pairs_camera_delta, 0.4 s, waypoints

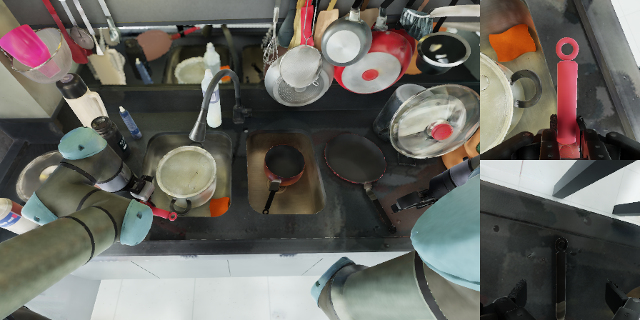R 468 135 713, -26 50 82, -94 6 -34, 88. L -277 144 747, 14 58 80, -34 79 -51, 22. Camera 922, 0 -55 -83

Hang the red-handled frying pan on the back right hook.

R: position x=+0 y=+0 z=+0 grip=+1 | L: position x=+7 y=-108 z=-45 rotation rx=-3.2 ry=+9.0 rz=-24.9 grip=-22
